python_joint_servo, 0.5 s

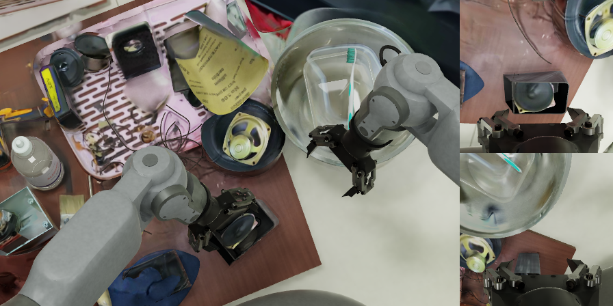R joints -46 41 1 93 158 -2 79, 362 -252 163, -6 31 -95, -94 -34 -5, 88. L joints 18 -74 48 -68 -150 25 -60, 341 -81 83, -24 -35 -90, 33 -91 26, 94. Camera 146 8 1365, 25 -10 -96, -36 -93 0
right.servo_j([-0.799, 0.721, 0.012, 1.624, 2.760, -0.032, 1.379])
right.gripper.move(0.088)
left.servo_j([0.321, -1.284, 0.832, -1.192, -2.611, 0.430, -1.052])
left.gripper.move(0.094)

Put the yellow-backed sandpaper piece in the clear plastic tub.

left.servo_j([0.297, -1.198, 0.737, -1.330, -2.608, 0.416, -1.167])
